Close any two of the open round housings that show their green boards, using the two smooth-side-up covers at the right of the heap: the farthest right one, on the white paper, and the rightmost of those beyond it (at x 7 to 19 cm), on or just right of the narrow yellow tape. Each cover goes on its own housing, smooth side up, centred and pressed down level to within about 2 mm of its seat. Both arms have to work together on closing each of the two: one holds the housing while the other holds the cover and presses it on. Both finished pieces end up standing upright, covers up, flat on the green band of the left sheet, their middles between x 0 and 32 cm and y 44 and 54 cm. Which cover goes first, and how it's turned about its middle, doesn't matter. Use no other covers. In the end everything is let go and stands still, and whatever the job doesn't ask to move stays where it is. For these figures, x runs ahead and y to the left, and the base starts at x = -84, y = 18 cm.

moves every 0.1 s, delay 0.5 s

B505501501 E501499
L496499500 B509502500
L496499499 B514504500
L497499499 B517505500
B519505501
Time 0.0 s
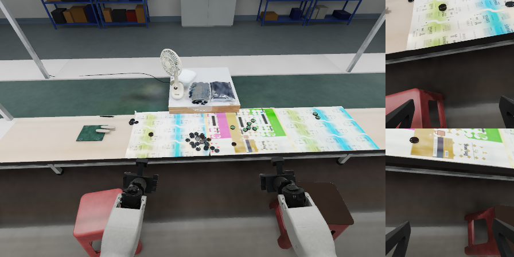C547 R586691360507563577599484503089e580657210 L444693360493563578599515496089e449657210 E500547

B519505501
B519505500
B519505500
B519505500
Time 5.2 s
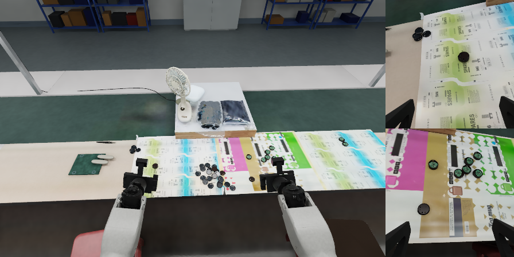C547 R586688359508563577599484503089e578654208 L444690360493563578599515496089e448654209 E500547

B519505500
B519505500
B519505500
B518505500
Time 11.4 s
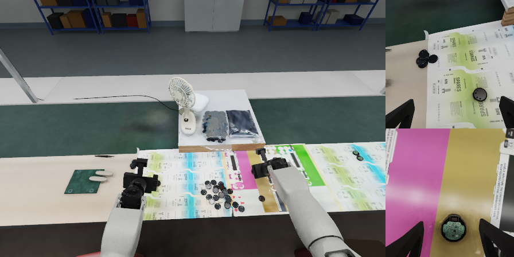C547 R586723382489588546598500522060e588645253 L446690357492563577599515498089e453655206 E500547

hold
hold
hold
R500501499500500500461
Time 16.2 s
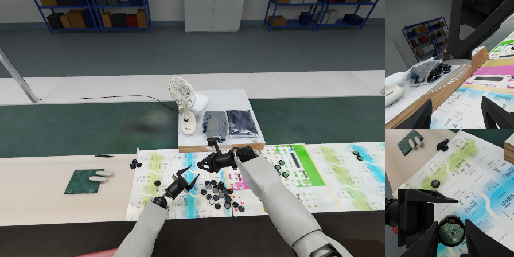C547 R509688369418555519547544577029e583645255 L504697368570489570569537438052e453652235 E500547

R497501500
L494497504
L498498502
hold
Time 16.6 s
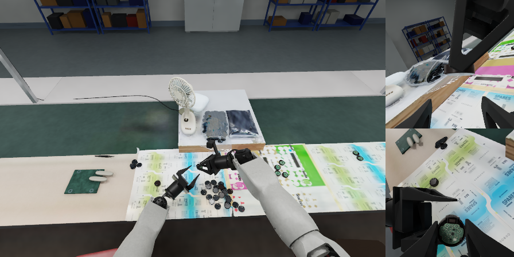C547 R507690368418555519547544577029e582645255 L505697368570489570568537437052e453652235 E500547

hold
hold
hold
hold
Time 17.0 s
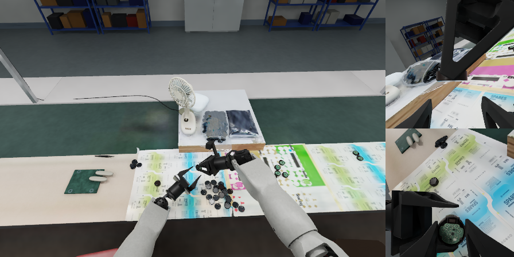C547 R507691368418555519547544576029e582645255 L505698367571489570568537437052e452652235 E500547

hold
R498504498
R496507497
R496507497
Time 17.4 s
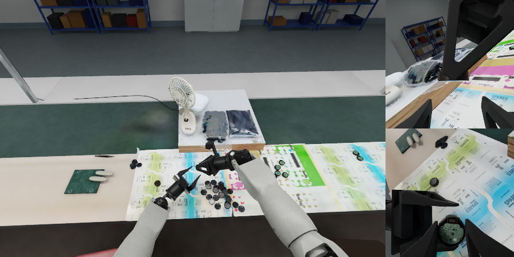C547 R506691368418555519547544577029e581645255 L505698367571489570568537437052e452652235 E500547

R497508496
R497508497
R497508498
R497506498
R497505498
R497506499
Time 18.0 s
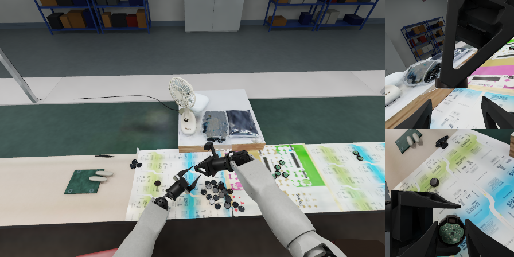C547 R505692367418554519547544577029e581645255 L505698367571489570568537437052e452652235 E500547

R498505499
R499502499
hold
hold
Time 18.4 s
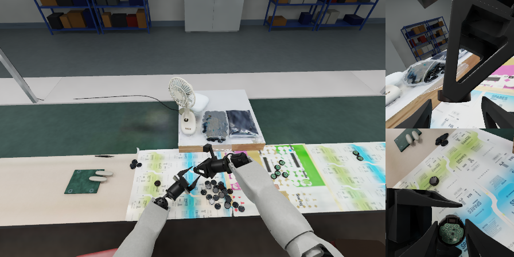C547 R504695367418554519547544577029e579645254 L505698367571489570568537437052e452652235 E500547

hold
L500500500500500500470
L500500500500500500470
L500500500500500500482
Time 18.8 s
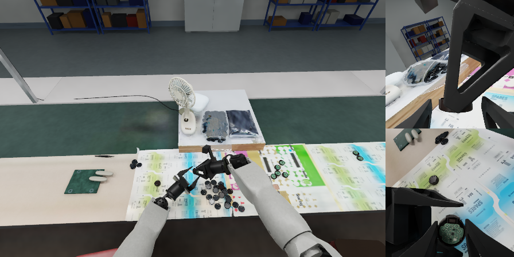C547 R503696366418554519547544577029e579645254 L505698367571489570568537437052e452652235 E500547

L500500500500500500493
L500500500500500500493
L500500500500500500493
R500500500500500500518
R500500500500500500518
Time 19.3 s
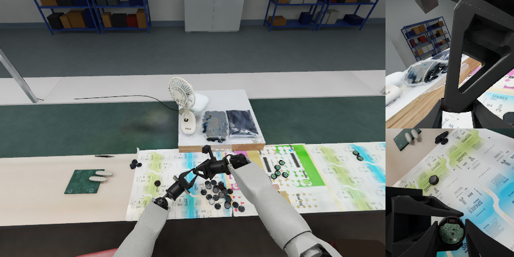C547 R503696366418555519547544577029e579645254 L505698367571489570568537437029e452652235 E500547

R500501500500500500513
hold
hold
hold
hold
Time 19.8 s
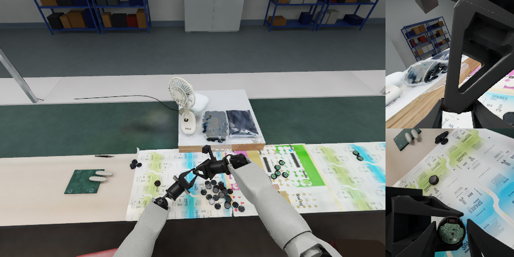C547 R503696366418555519547544577045e579645254 L505698367571489570568537437029e452652235 E500547

R507490501500500499500
R514481503500501498500
R524481501500502496500
R533487500501503493500
R538499495501504492500
R538509489500503492500
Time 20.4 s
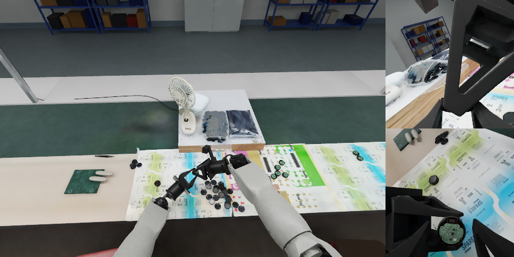C547 R503696366419555518547544576046e580645254 L505698367571489570568537437029e452652235 E500547

R537514487499503492515
R538513488499503492515
R538511489499503493509
R538508490500504493500
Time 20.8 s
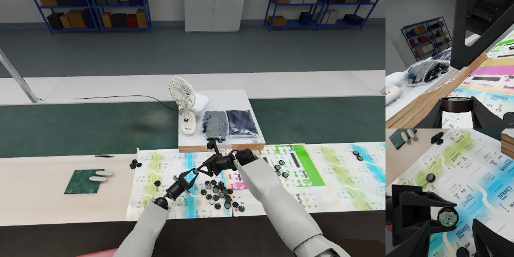C547 R511689367423560522552539576046e585646252 L505697367571489570568537437029e452652235 E500547

R538509491500504492500
R536511488499503492500
R536511488499503492500
R537510489500503493500
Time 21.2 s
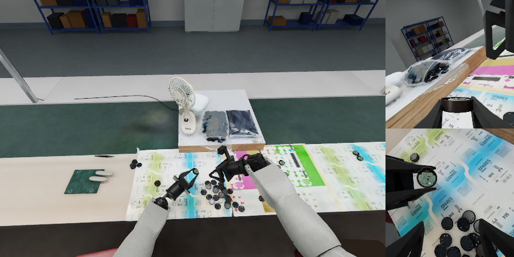C547 R527694362431568524559534573060e595647245 L505697367571489570568537437029e452652235 E500547

R538509490500503493500
R538510489500503492500
R537510489500504492500
R537510489500504492500
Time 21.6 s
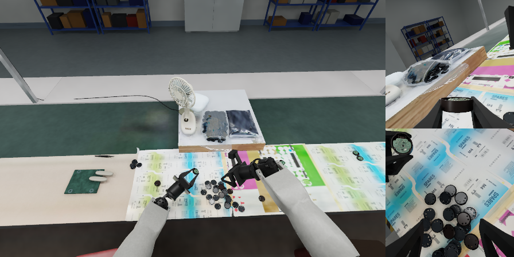C547 R541698359440575528566526570061e603646239 L505697367571489570568537437029e452652235 E500547

R536510488499503492500e522493487 Le495499502
R536510488499503493500e523492488 Le495499502
R539509490500503493500
R537509489500503492500 L498500501
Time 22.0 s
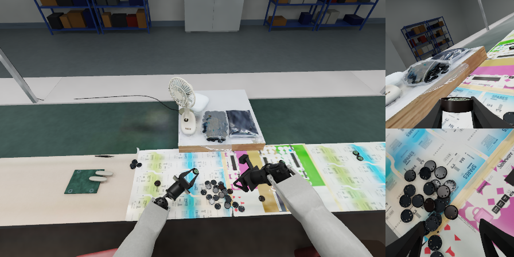C547 R554701356448580531571519568061e609646235 L505697367571489570568537437029e452652235 E500547

R533515488499503493500
R528519490499503494500
R518513494500502496500
R510515496
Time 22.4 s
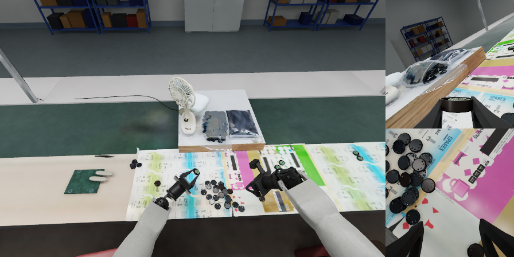C547 R569704352459585533576511564061e616644230 L506698367571489570568537437029e451652235 E500547

R505518497
R504518499
R504516499
R500508500
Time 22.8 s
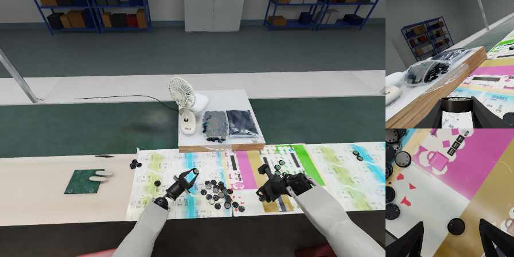C547 R581710349469588535579504561061e621642226 L505697367571489570568537437029e451651235 E500547

R499507500
R499507501
R498507501
R498508501
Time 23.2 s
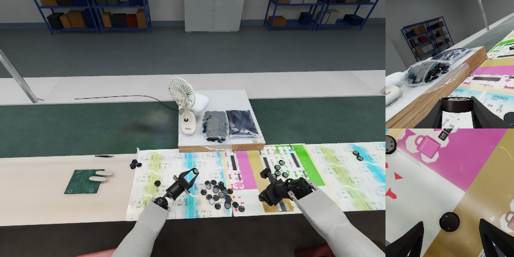C547 R584716348469588536579503561061e620643225 L505697367571489570568537437029e451651235 E500547

R498507501
R499507501
R499504501
R499502501
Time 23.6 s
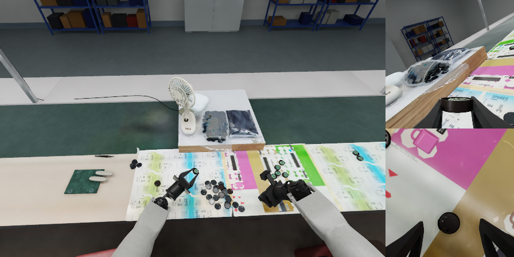C547 R584719348469588535579503561061e619643225 L505697367571489570568537437029e451651235 E500547

R498500502
R499499502
R499499501
hold
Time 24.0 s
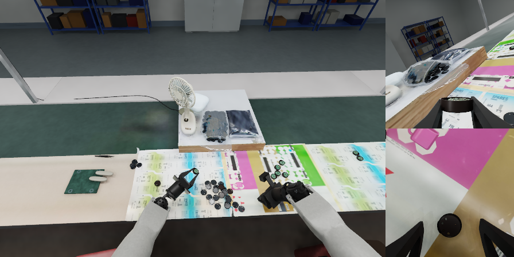C547 R584721348469588535579503561061e618644225 L505697367571489570568537437029e451651235 E500547

hold
R499504498
R498506497
R498506497
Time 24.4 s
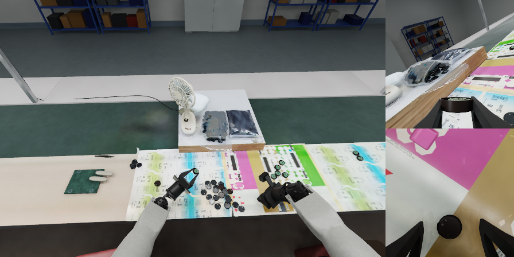C547 R584722348469588535579503561061e618644226 L505697367571489570568537437029e451651235 E500547

R498507497
R499508497
R499508497
R499507498
R500506498
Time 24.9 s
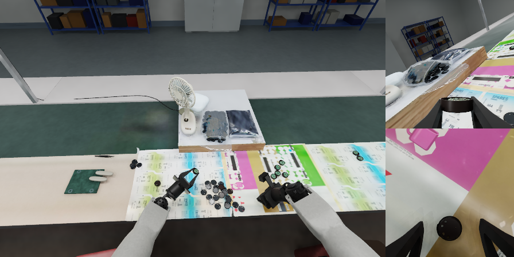C547 R583722348469588536579503561061e617644226 L505697367571489570568537437029e451651235 E500547

R500504499
R500503499
R500503499
R500503499
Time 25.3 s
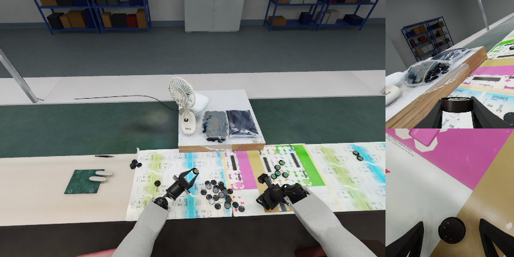C547 R583725348469588536579503561061e617644226 L505697367571489570568537437029e451651235 E500547

R500503499
R500503499
R500502499
R500502499
R500502499
R500502499
R500502499
R500502499
R500502499
R500502499
R500502499500500500460
R500502499500500500460
R502502500500500499474
R503501498500500499494
R504499498500501499494
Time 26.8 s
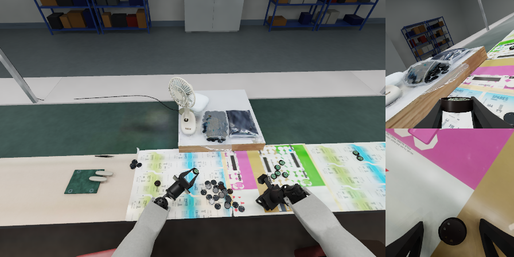C547 R583725348469588536579503561061e616645226 L505697367571489570568537437029e451651235 E500547

R503500498499501499494
R502489497499499501504
R502477498499499503500
R502467498499497506500
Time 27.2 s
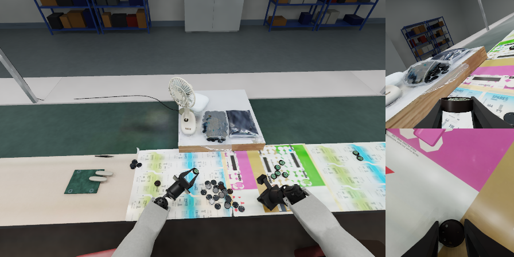C547 R582725347468588536579504562028e616645226 L505697367571489570568537437029e451651235 E500547

R504461500499497508500
R501460503499497509500
R496461505499496509500
R484467507499496509500
